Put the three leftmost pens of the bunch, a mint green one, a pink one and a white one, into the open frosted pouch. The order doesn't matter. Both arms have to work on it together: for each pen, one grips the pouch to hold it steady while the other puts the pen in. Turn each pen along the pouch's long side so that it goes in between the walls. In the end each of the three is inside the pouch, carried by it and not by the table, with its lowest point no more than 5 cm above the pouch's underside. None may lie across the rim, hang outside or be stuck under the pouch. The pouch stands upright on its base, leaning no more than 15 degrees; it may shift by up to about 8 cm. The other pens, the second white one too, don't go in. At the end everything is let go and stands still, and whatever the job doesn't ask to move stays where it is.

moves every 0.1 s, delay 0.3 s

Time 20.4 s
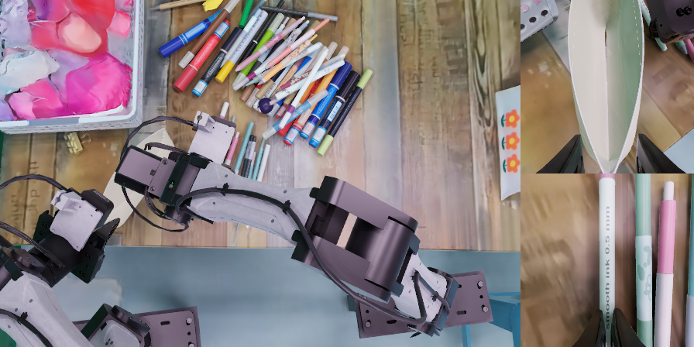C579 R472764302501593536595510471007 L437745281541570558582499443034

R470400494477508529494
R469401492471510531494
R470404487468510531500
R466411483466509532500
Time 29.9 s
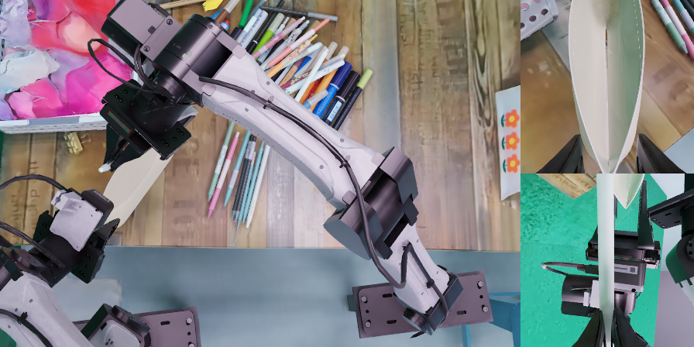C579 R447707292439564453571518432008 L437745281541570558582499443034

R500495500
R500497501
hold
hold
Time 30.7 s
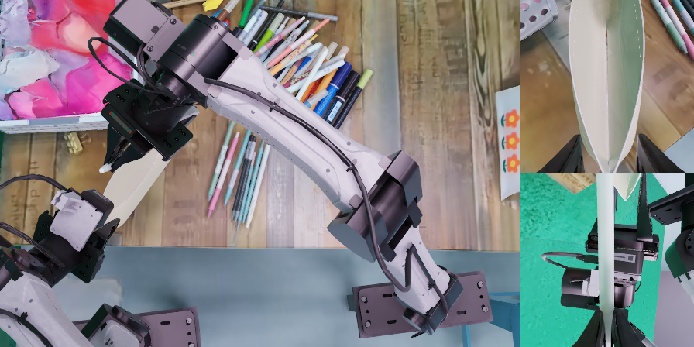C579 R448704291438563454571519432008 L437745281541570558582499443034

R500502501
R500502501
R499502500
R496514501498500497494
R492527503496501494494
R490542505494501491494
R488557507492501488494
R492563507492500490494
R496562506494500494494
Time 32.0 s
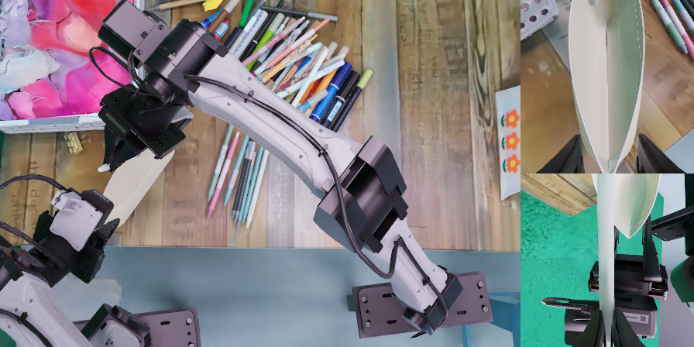C579 R444719294441564451571512431008 L437745281541570558582499443034

R505528500496499498494
R506521499496499497494
R505517500497500498494
R504517500496500498494
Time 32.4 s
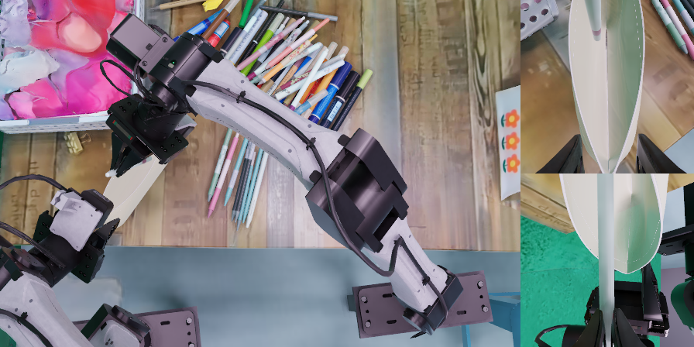C579 R444729294442564450571510430008 L437745281541570558582499443034

R505517500496500497494
R504515500496500498494
R504514500497500498494
R502513499498500498494
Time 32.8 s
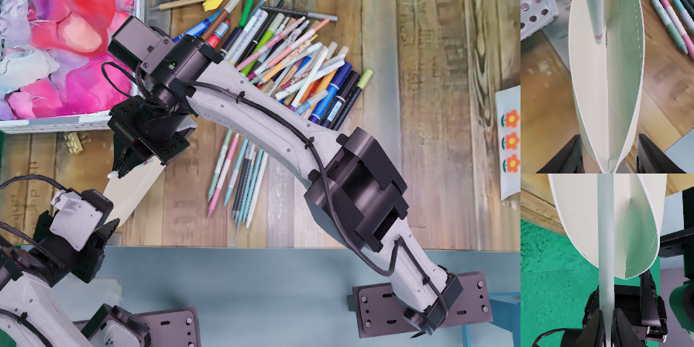C579 R445730294442564449571510431008 L437745281541570558582499443034

R500509499
R500506500
R500503500
hold
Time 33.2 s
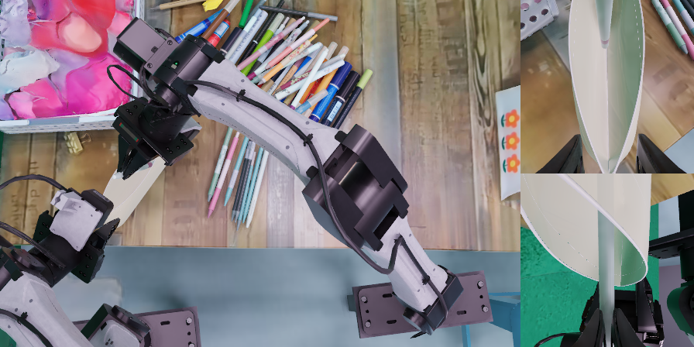C579 R446732294442563448571508430008 L437745281541570558582499443034

hold
hold
R500500500500500500516
R500500500500500500516
R500500500500500500511
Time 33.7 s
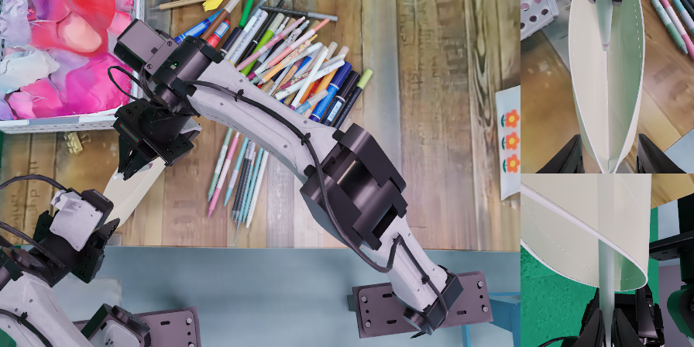C579 R446733294443563448571507430008 L437745281541570558582499443034

hold
hold
hold
R502493502507497496500
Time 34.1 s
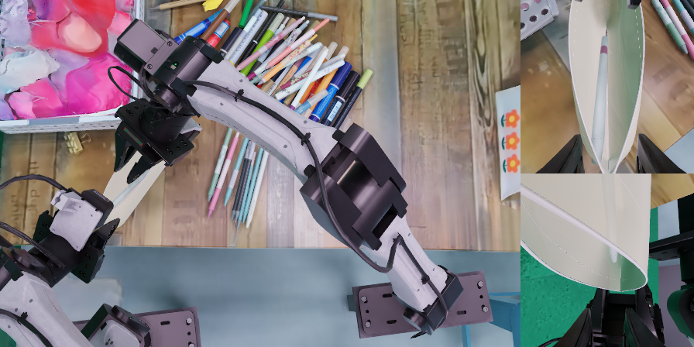C579 R446733294443563448571507430022 L437745281541570558582499443034

R505486504514495493500
R508481509526492491500
R510479513536489491500
R516489511540487489505
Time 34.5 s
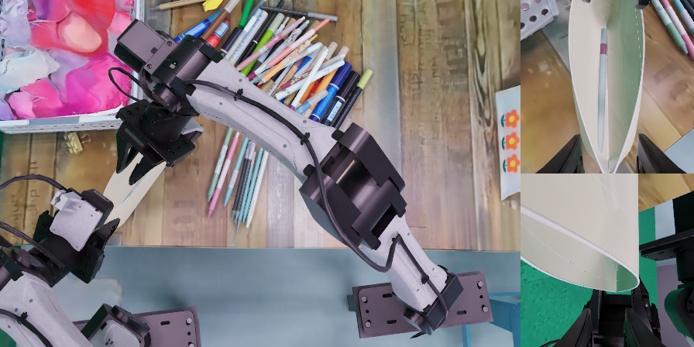C579 R447733293446565447572504431022 L437745281541570558582499443034

R521495512543486488505
R529500513544486487507
R537501512545487486505
R538505514545487486507
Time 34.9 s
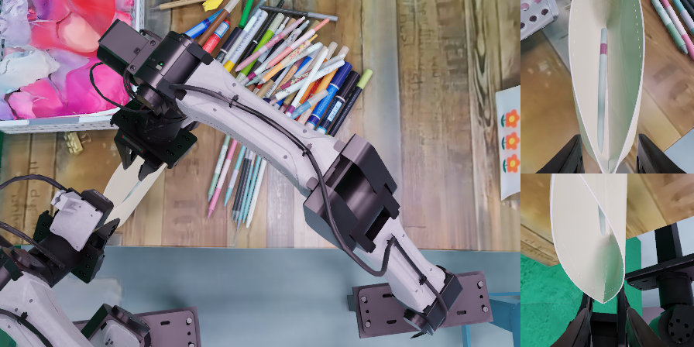C579 R451732295460583461580511441025 L437745281541570558582499443034

R538508515544487485505
R535515516540489486505
R532520516536491487500
R525521514526495491500
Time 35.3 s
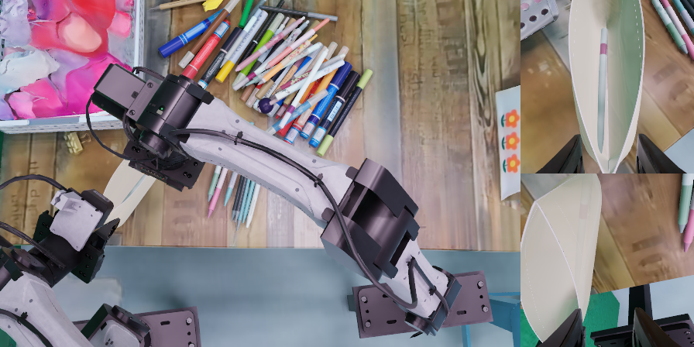C579 R460738295478597490590516460034 L437745281541570558582499443034

R517518513518498495500
R509503511513499499500
R505490508510499500500
R501483507508499501500
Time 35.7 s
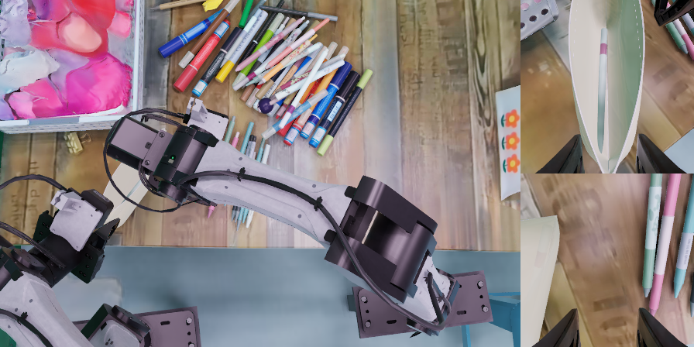C579 R468752296490599514595513473038 L437745281541570558582499443034

R499481506508500502500
R499481506507500502500
R499481506507500502500
R499484504506500502500
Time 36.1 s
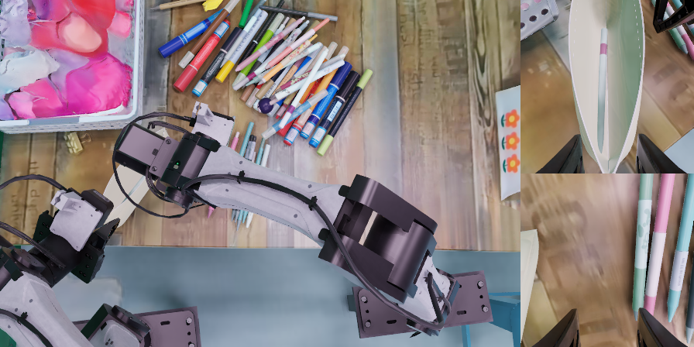C579 R470755297493598517596512474038 L437745281541570558582499443034

R499489503504500501500
R499495501
hold
hold
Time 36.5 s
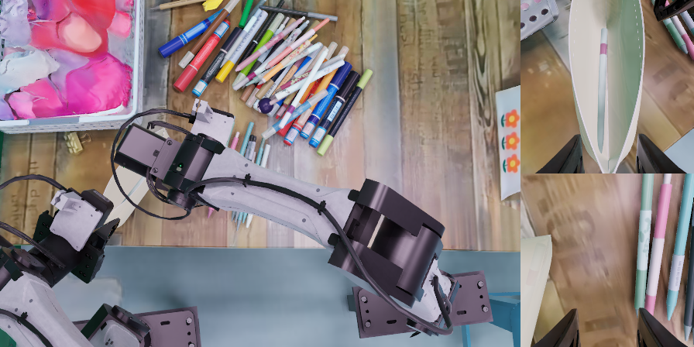C579 R470751298491597522596514475038 L437745281541570558582499443034

R498499500
R498499500
R498499500
R498499500
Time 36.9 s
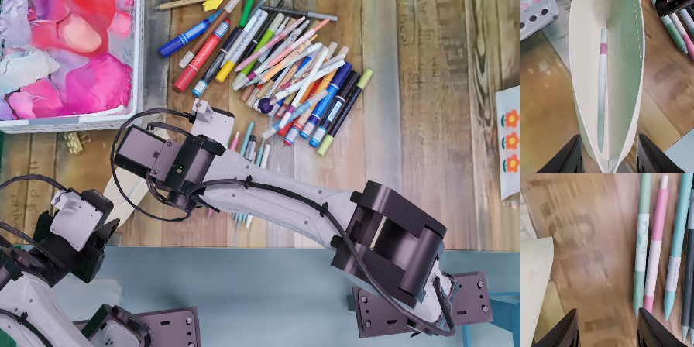C579 R471751298492597523596514475038 L437745281541570558582499443034

R498499500
R498499500
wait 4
R502514499498500497491
R504527499497500493491
R506537497496500490495
R509545496495500488500
R509537497496500490500
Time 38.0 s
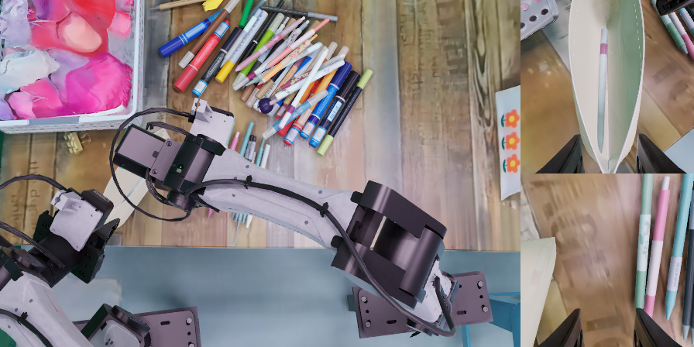C579 R470751298492597523596514475032 L437745281541570558582499443034

R507529497497500492500
R506521498498500494500
R505517498498500495500
R504514499499500496500
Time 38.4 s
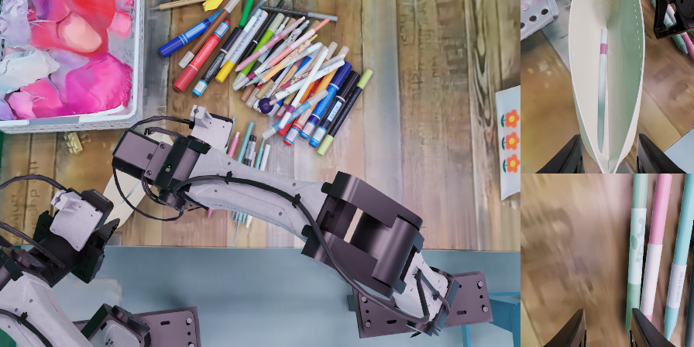C579 R472760297500598519597505475029 L437745281541570558582499443034

R503512499499500497500
R504512499499500497500
R504512499499500497500
R504512499499500497500
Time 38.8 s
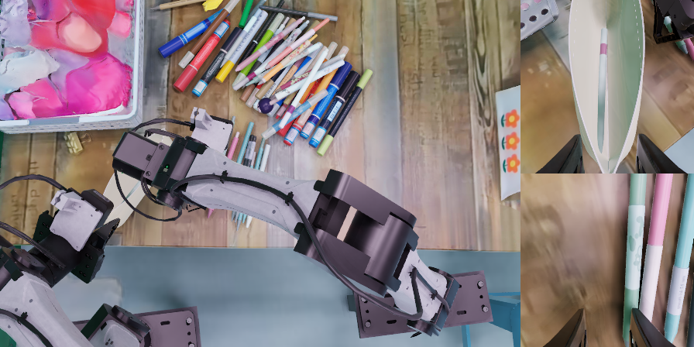C579 R472762297502598518597502475029 L437745281541570558582499443034

R504510499499500497500
R504510499499500497500
R503510499
R503509499
R504509499
R504509499
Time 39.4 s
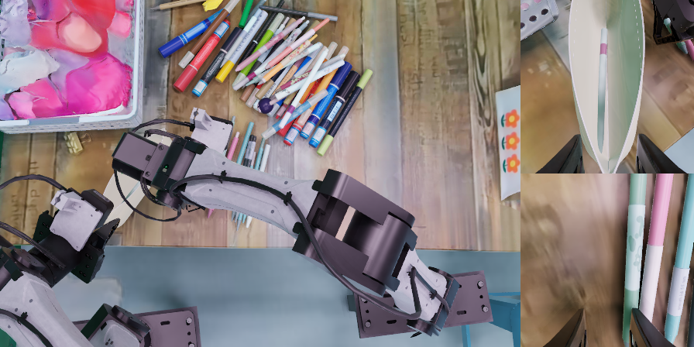C579 R472763297503598518597502475029 L437745281541570558582499443034

R504510499
R504509499
R504509499
R504510499
R504509499499500498477
R504509499499500498477
R502510499499500499491
R504509497
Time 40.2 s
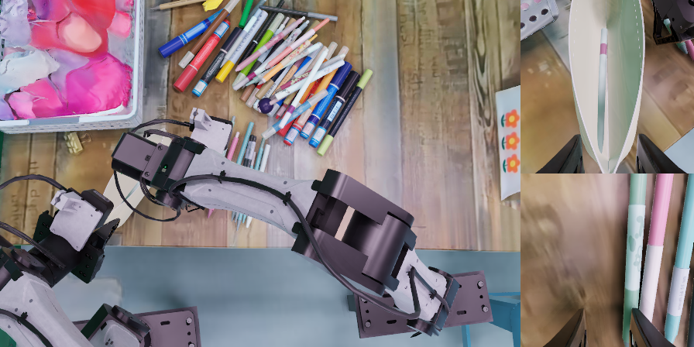C579 R473763297504598518597501475022 L437745281541570558582498443034

R504502498
R504502498498500499505
R500489499500500503505
R496477500502500506500
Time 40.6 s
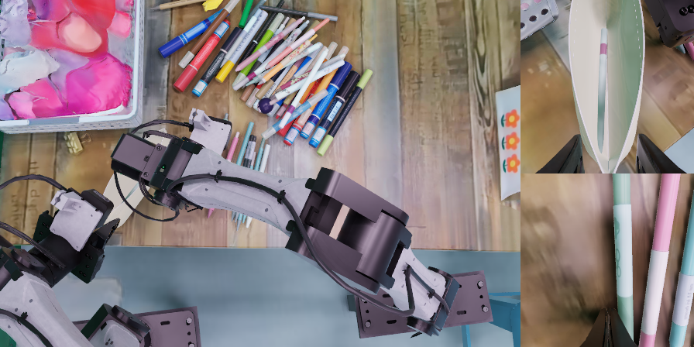C579 R472765297505598519597500475002 L437745281541570558582498443034

R495475500502500506500
R495474501502500507500
R495475501502500507536
R496476500502500506536
R496478500502500506517
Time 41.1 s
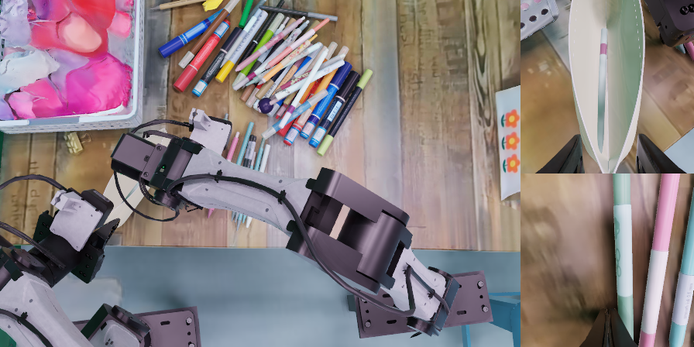C579 R472764297504598519597501475002 L437745281541570558582498443034

R497479500501500505500
R497480500501500505500
R496480500502500505500
R496482500501500505500
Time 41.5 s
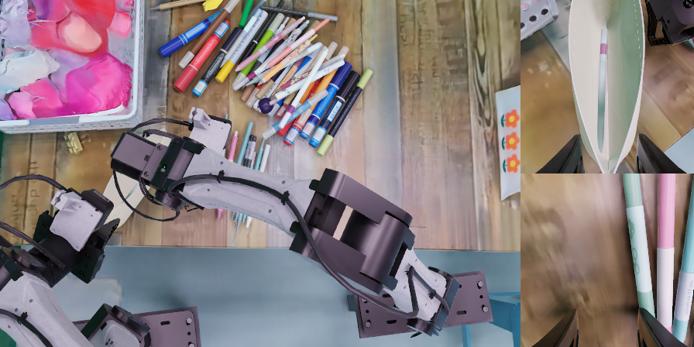C579 R472763298503598519597502475038 L437745281541570558582498443034

R498489500
R500496499
hold
hold
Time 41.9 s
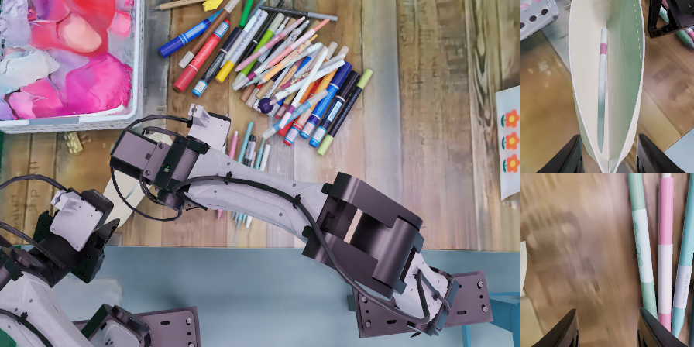C579 R471758298499598521597507475038 L437745281541570558582498443034

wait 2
R504496508507494500500
R508492516514489501500
R512489521517486500500
R514489523518486498500
